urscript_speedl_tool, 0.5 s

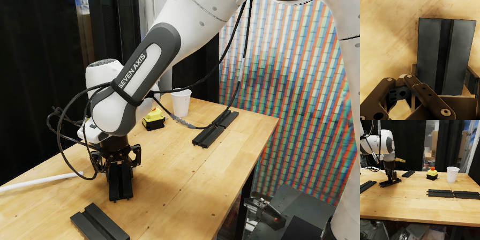R -180 498 568, 2 100 -1, 97 -1 25, 65. Camera 508, 0 47 88, 100 0 0

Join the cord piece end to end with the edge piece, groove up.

speedl(in_tool([0.001, 0.000, -0.066, -0.01, -0.01, 0.00]), a=5)
rq_move(127)
